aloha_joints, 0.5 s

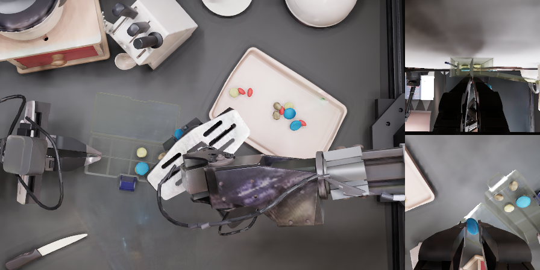R joints 6 19 9 -15 59 -115, 22 -24 72, 19 11 -98, -61 79 -3, 13. L joints 4 10 70 11 -54 -1, -4 114 36, -9 -90 -44, 99 -10 0, 0. Camera -2 19 702, 4 -12 -99, -1 -99 12
[0.070, 0.176, 1.223, 0.185, -0.942, -0.011, 0.01, 0.102, 0.332, 0.151, -0.258, 1.022, -2.011, 0.23]

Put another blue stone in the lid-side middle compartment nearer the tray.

[0.070, 0.181, 1.241, 0.174, -0.927, -0.008, 0.00, 0.237, 0.553, -0.086, -0.497, 1.070, -1.578, 0.00]
